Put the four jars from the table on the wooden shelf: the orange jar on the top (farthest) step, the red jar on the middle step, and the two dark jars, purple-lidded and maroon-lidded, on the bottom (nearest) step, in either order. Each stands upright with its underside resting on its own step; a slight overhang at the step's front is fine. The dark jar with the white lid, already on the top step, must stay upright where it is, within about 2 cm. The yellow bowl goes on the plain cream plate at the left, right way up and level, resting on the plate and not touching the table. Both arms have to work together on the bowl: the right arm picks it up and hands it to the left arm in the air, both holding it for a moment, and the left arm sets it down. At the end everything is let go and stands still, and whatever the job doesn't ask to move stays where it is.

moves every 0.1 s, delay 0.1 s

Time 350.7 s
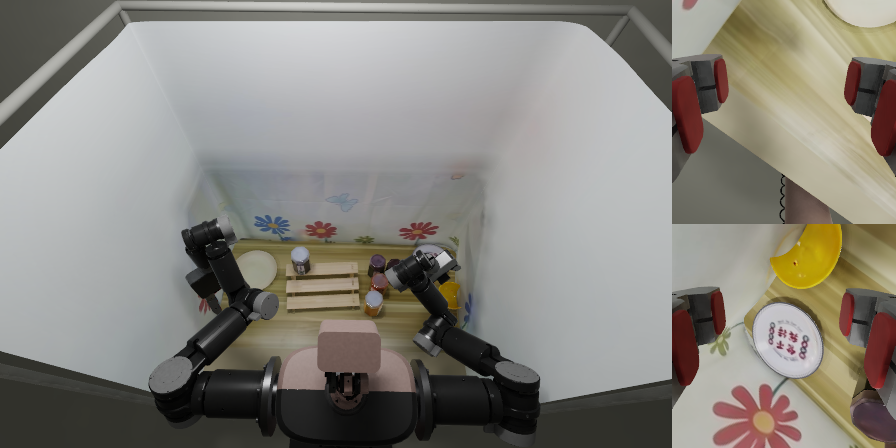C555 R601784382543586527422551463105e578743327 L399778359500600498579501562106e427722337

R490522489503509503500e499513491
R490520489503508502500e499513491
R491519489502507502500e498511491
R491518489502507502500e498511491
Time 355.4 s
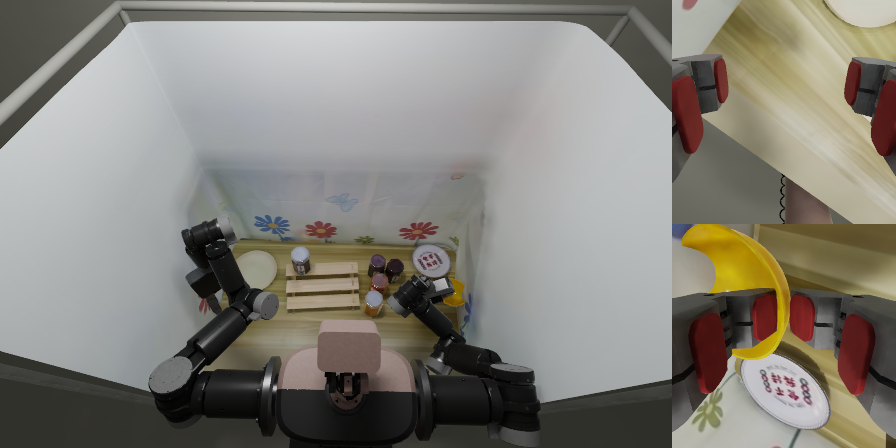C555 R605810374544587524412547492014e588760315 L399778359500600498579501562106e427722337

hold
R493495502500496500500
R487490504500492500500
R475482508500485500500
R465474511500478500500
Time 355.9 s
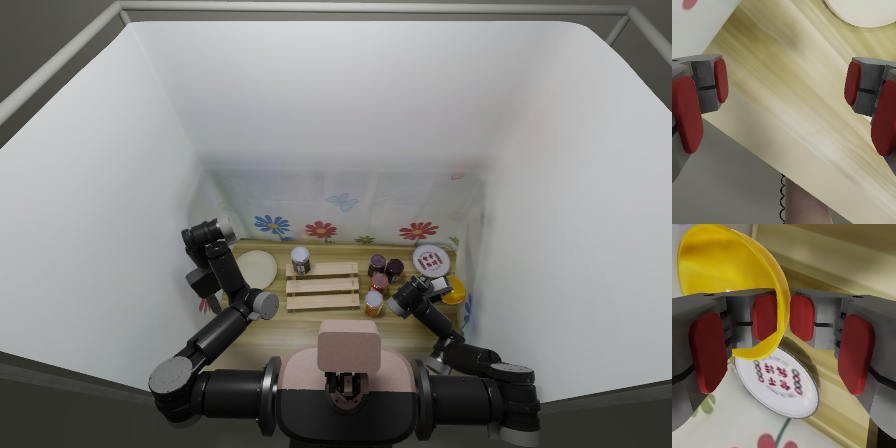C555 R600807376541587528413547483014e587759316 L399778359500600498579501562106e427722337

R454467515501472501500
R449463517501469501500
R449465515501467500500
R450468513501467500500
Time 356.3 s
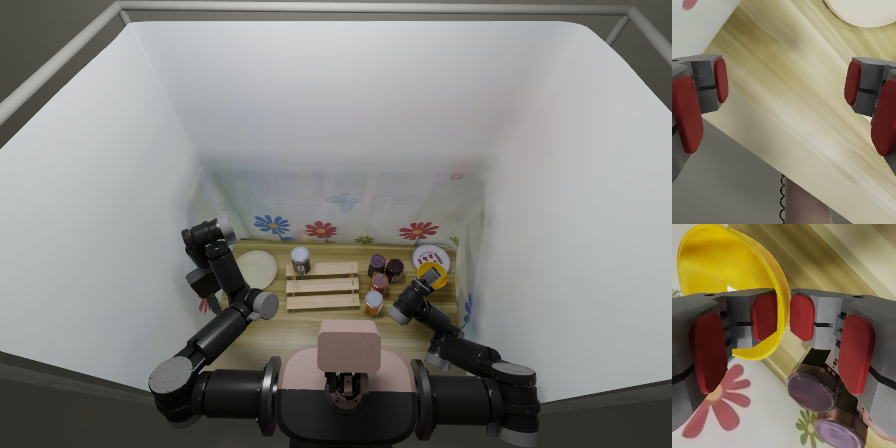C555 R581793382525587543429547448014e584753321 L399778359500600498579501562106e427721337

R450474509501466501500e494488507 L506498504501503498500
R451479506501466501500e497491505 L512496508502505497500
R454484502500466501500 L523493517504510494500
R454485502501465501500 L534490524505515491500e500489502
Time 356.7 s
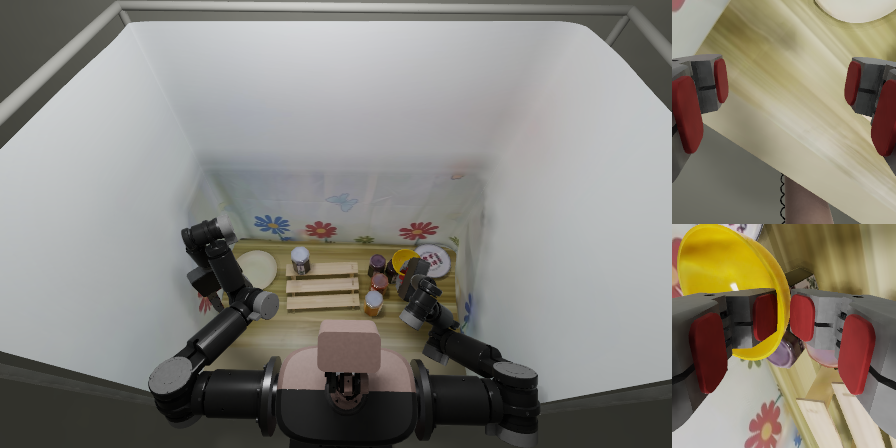C555 R559783386499586550465547419014e583748325 L403777362503600501582497557106e427720337

R455487501501466501500 L543487529506519489500e499486502
R456489499500466501500 L547485533507522488500
R456492494500465501500 L551483530507521488500
R456494493500466501500 L552483526506520488500
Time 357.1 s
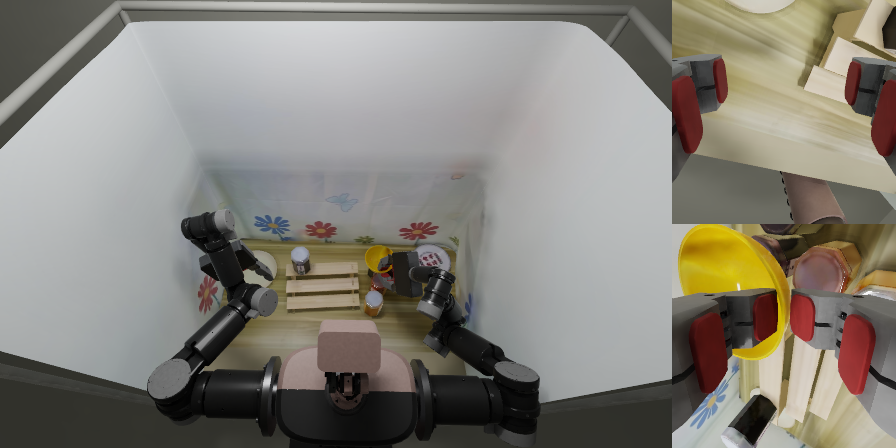C555 R538777386472586543512548413014e587744328 L422772374521598506593478530106e428714338

R456497489500467501500 L554484520506517490500
R456500486500466501500 L556484515505515491500
R455501484500465501500 L558488508504514492500e504502499
R455501484500466501500 L558494502504513493500
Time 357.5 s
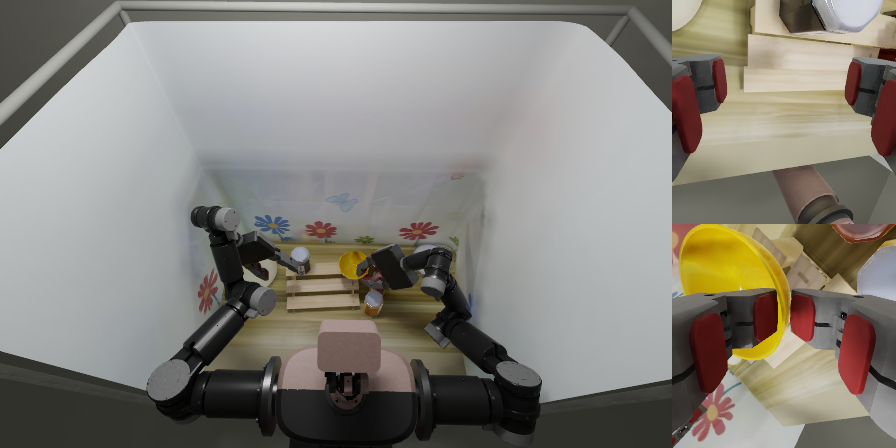C555 R518777381453585523555549432014e589738332 L446765382538592506592462504106e428712338

R462502486500471500500 L552500498503510494500
R466501487500474500500e492462511 L547503495503509495500
R475500491500482500500e494467508 L533504495502506497500e506513497
R493500498500494500500e496486503 L513502498e495511502
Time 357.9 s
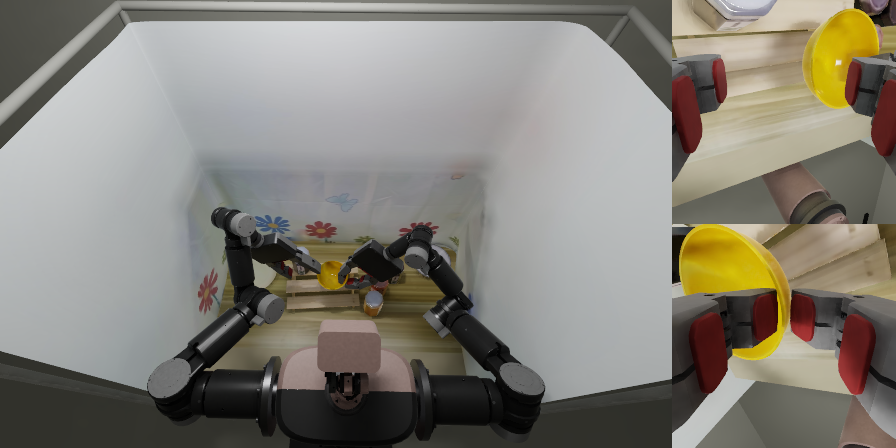C555 R502777376447585501578549461014e587726336 L467764380546589504588455489106e433714336

R494500499500495500500 L508503499500502499500
R494500498500496500500 L506502499
L502501499
hold
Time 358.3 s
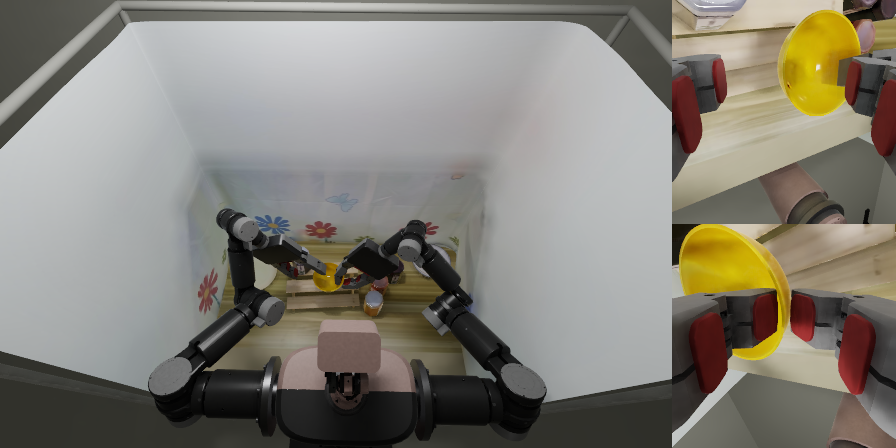C555 R500778375447585498581549467014e585721337 L471765380547588503587453487106e432717336

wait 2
L501504501500500501460
L503508501501500502460
L506514501500501502464
L508519502500501502470e495517500
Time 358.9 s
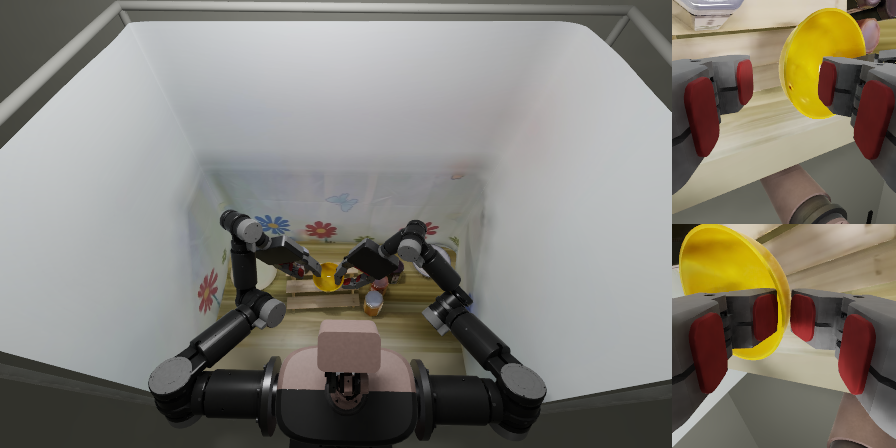C555 R500778375447585498581549467014e585721337 L472768380546589503588455486044e433719335

L508521501500500502506e493521500
L508522501
L506515500
L504510500
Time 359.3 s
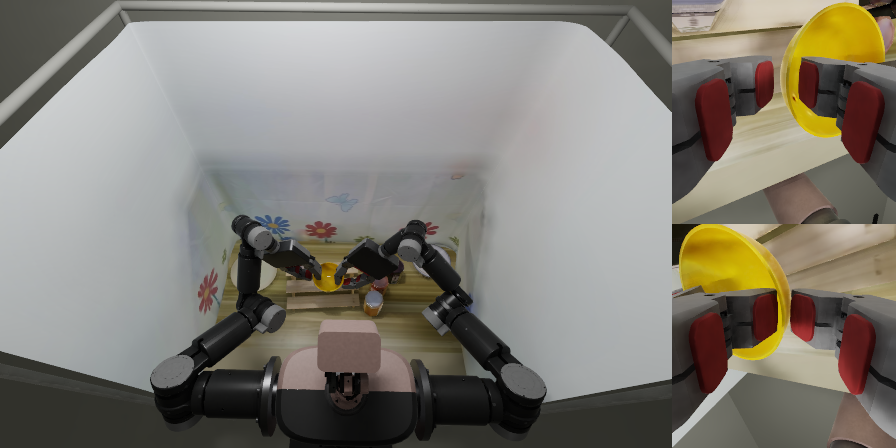C555 R500778375447585498581549467014e585721337 L475776381544590503589457486029e432725335

L502504500500500500493e489508503
L500501499500500500489e485507506
L498501500500500500493
L499500500500500500495
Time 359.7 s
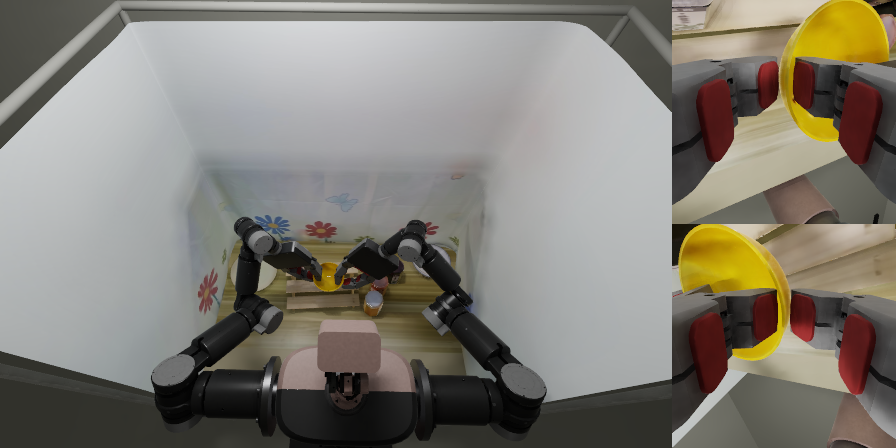C555 R500778375447585498581549467014e585721337 L476777381544590503589457485018e429728336

hold
Le486502505
Le482503506
hold
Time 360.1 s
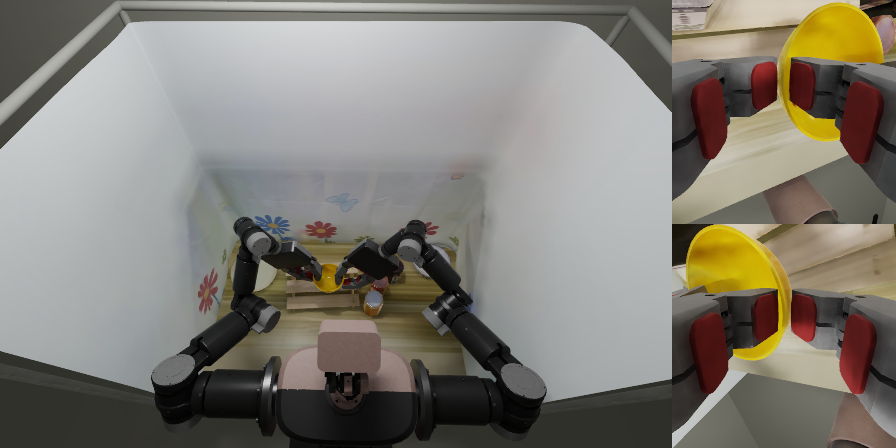C555 R500778375447585498581549466014e585721337 L476777381544590503589456485014e426728337

hold
hold
hold
hold
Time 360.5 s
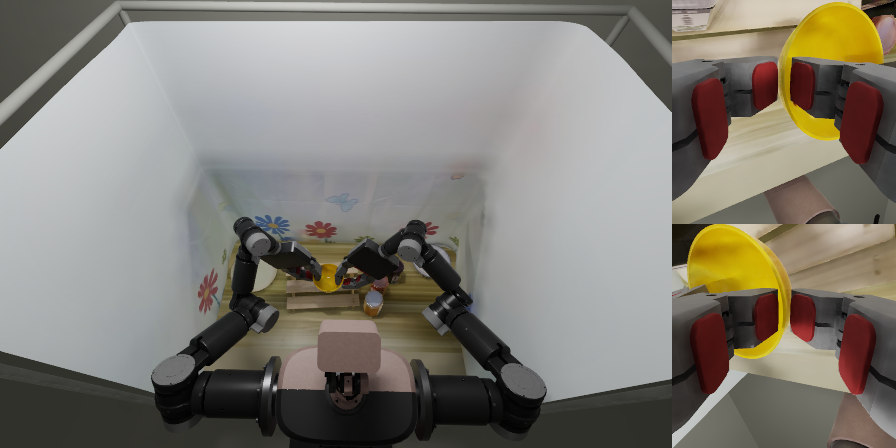C555 R500778375447585498580549466014e585721337 L476777381544590504589457485015e425729337

hold
hold
hold
hold
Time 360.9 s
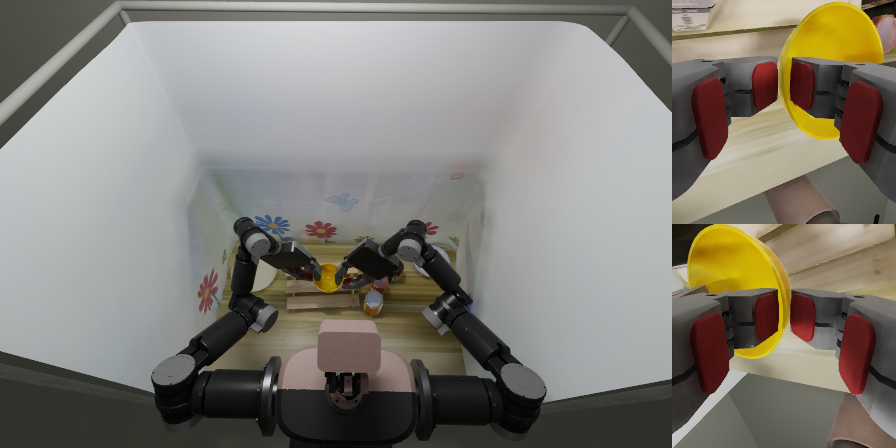C555 R500778375447585498581549466014e585721337 L476777381544590503589457485014e424729337

L500499500500500500518
L500499500500500500518
L500501500498500500505
L500502500497500500500e485496506
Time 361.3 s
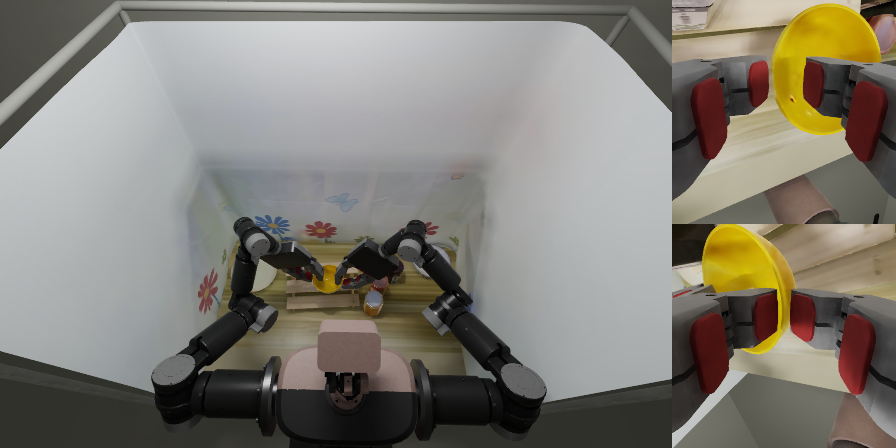C555 R500778375447585498580549466014e585721337 L476777381544590503589457486032e424729338

L499503499496500500500e483495507
L499505499495500500500
L499504500495499500500
L500502500496499500500
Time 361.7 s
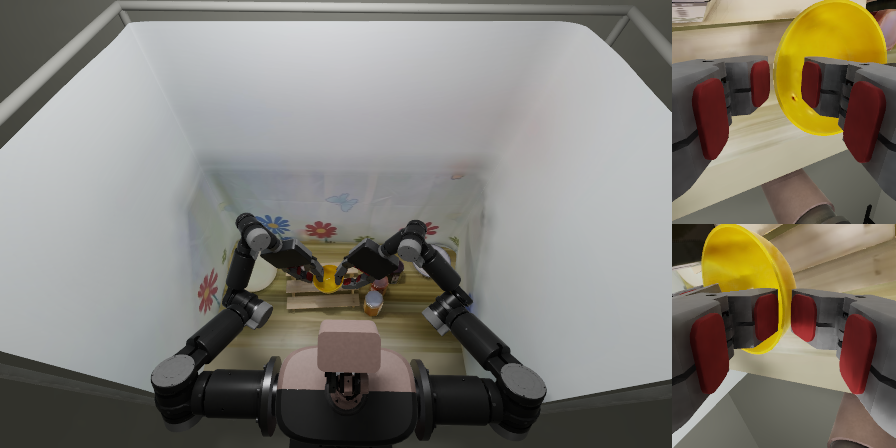C555 R500778375447585498580549466014e585721337 L476779380544590498589456488032e420727340

L500501500498500500491
L500499500499500500493e489497503
L499499500499500500496e488498504
hold
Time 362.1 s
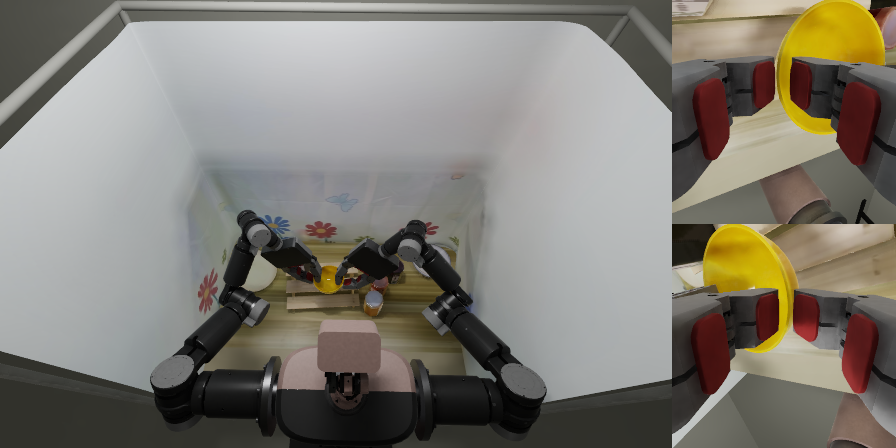C555 R500778375447585498581549466015e585721337 L476779380544590495589456490017e417725341

hold
hold
hold
L500499500
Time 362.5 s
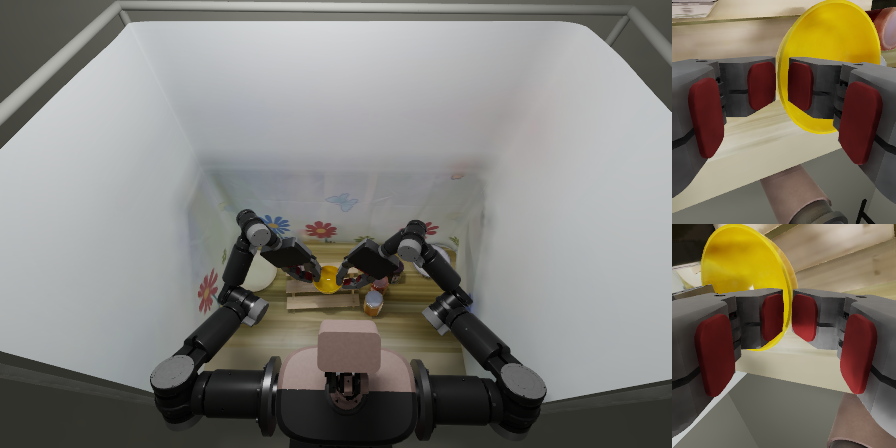C555 R500778375447585498581549466014e585721337 L476779380544590495589456490014e416724341

Le492500502
Le493501501
hold
hold
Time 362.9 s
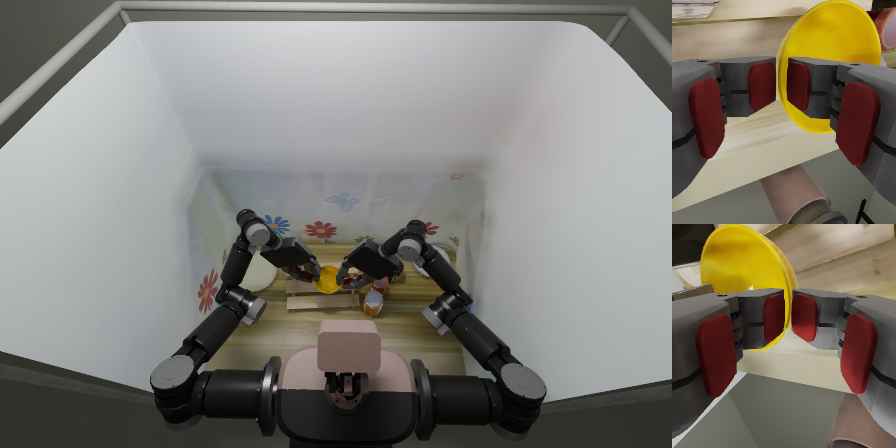C555 R500778375447585498581549466013e585721337 L476779381544590495589456490013e415724342

hold
hold
hold
hold
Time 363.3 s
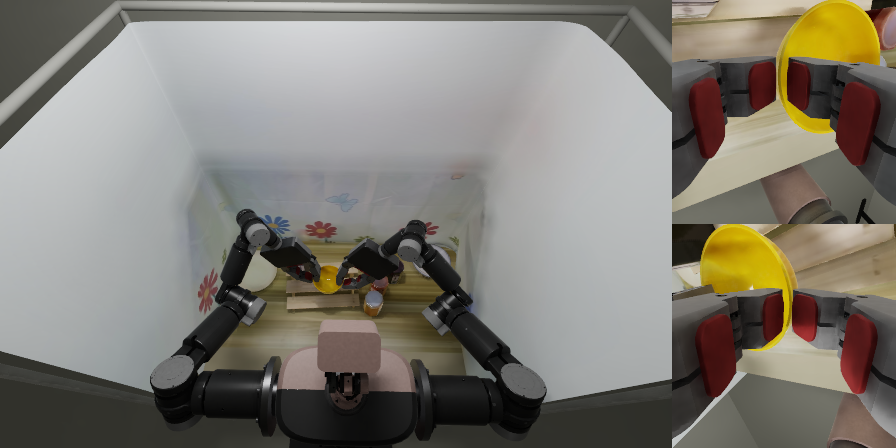C555 R500778375447585498581549466013e585721337 L476779380544590495589456490014e415724342

L500500500500500500518
L499500500500500500518
L500502500500500499506
L500504501
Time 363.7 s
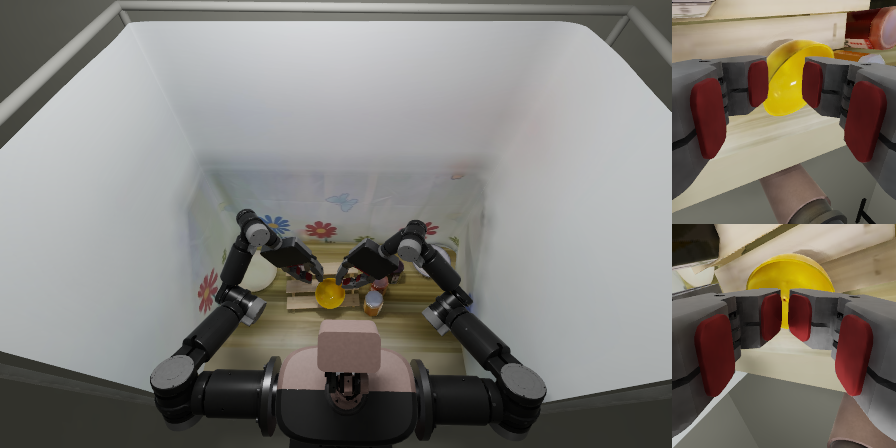C555 R500778375447585498580549466014e585721337 L476779380544590495589455490032e415724342

L500507500500500499500
L500508500500500498500
L500507500
L500506500499499499500
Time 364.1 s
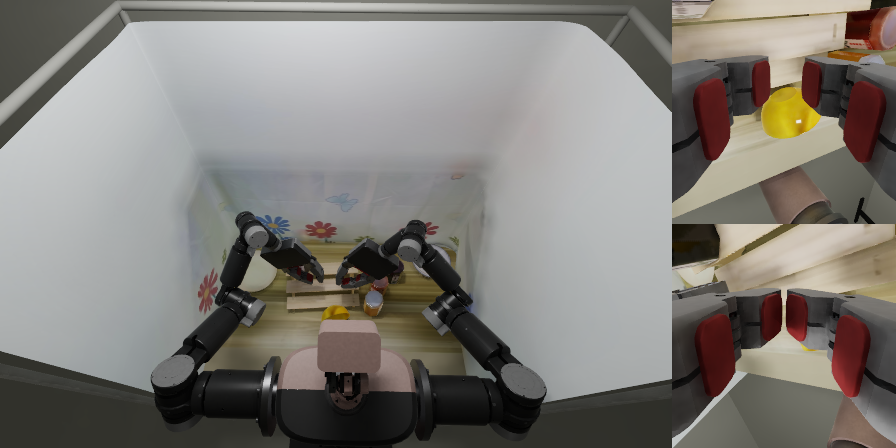C555 R500778375447585498580549466014e585721337 L477781380546589495588454490031e414727341

L500503500499500499491e493502501
L500501500500500500495e493500501
L499501500500500500496
L499500500500500500494
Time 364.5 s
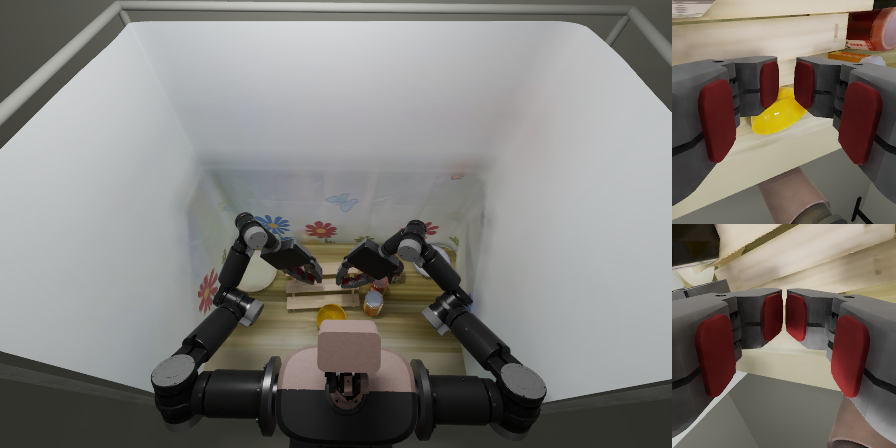C555 R500778375447585498580549467014e585721337 L477782381547588494588453491017e412727341

hold
hold
hold
L499499500
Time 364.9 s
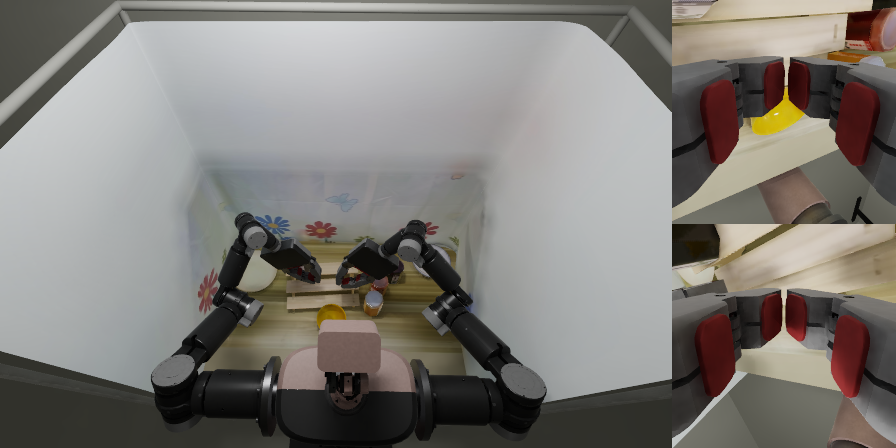C555 R500778375447585498580549467014e585721337 L477783381547588494587452490015e412727341

hold
hold
hold
hold
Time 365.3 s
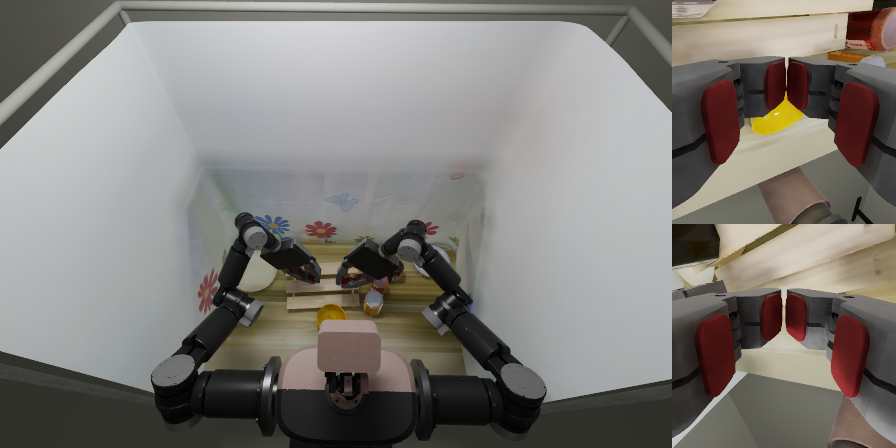C555 R500778375447585498580549467014e585721337 L477783381547588494588453491014e412727341

hold
hold
hold
hold
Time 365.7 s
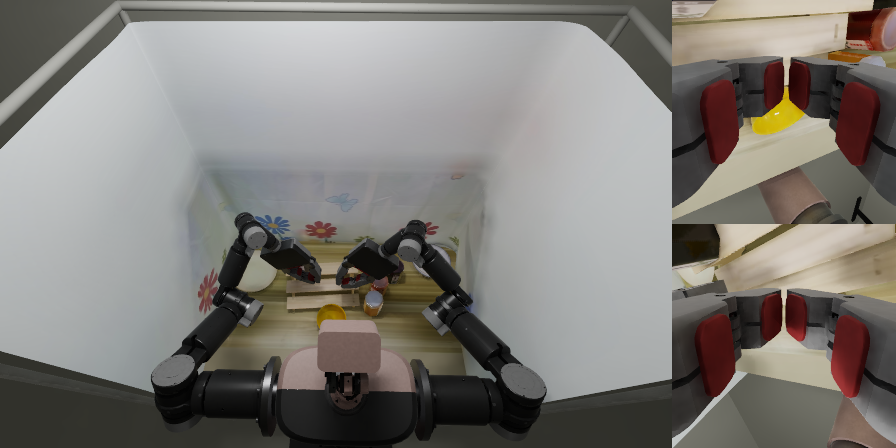C555 R500778375447585498580549467014e585721337 L476783381547588494588453491015e412727341

hold
hold
hold
hold
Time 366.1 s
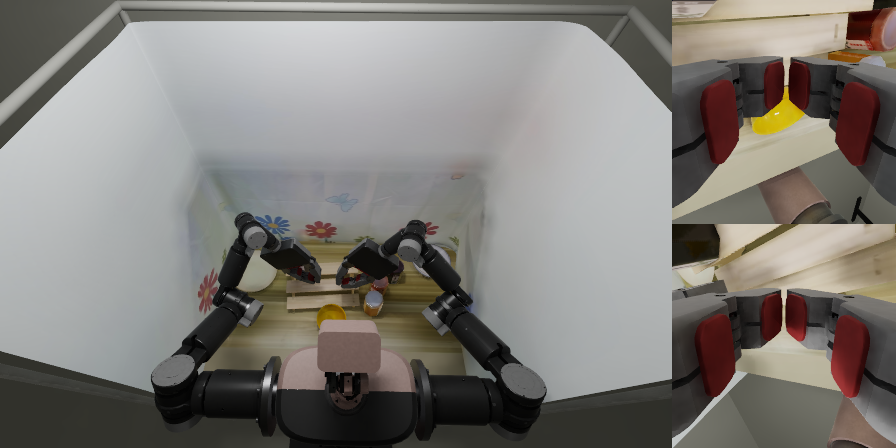C555 R500778375447585498580549467014e585721337 L476783381547588494588453491016e412727341

hold
R502501494502499500540
R505502487504498501540
R508509476506497501540
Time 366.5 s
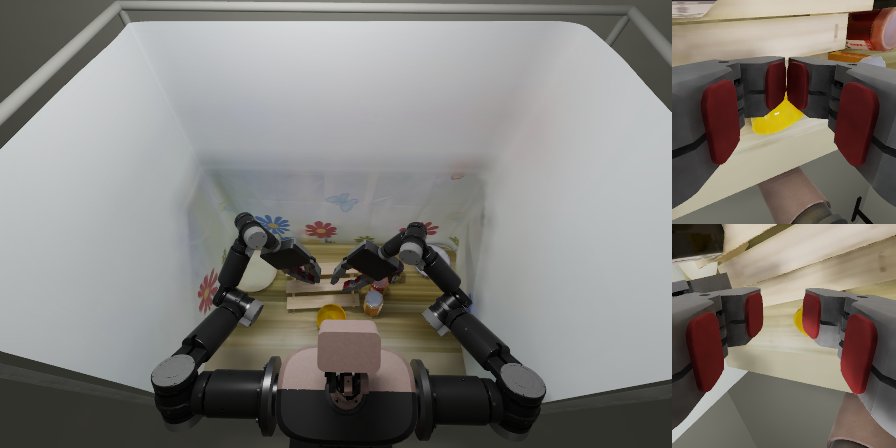C555 R499777373446584499580551469047e586725336 L476783381547588494588453491014e412727341

R509514467508496501540
R507523461508496502534
R505530457507496502516e519549477
R508540464506497501500e519547472
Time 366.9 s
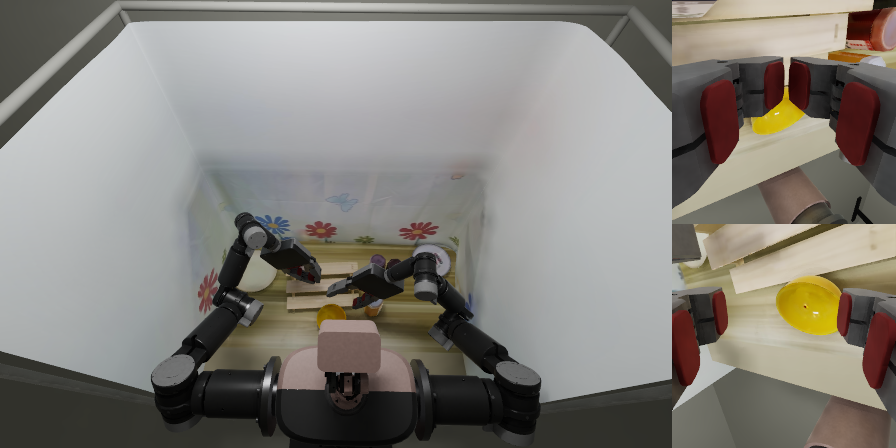C555 R502784359445583506581555479103e592743330 L476783381547588494588453491015e412727341

R510546474506497501500
R513545484505498501500
R514541490504497501500
R512531495503498500500e506526469
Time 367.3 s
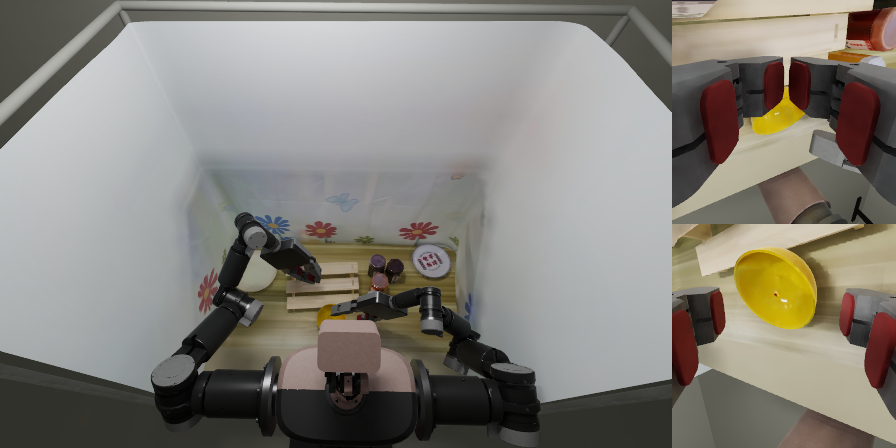C555 R506802350443581511581558488105e601760317 L476783381547588494588453491016e412727341

R508519499502499500500e496520474
R502509498
R501503498
hold
